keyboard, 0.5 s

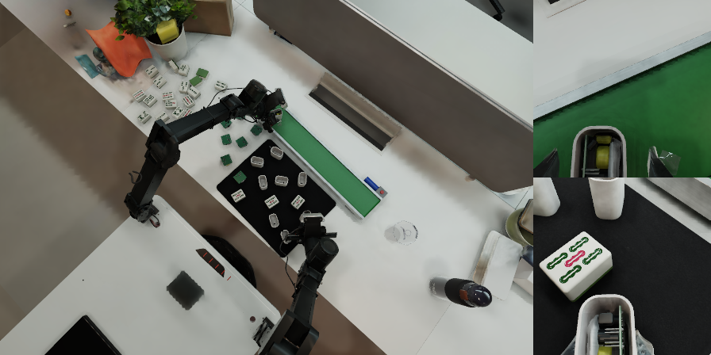R 145 1040 101, -5 58 81, 100 0 6, 30. L 32 1003 494, 62 76 21, 32 0 -95, 51. Camera 1071, 0 97 24, 100 0 0

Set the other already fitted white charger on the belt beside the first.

R> a2 r23 j1 x14 L> a14 r58 s9 j1
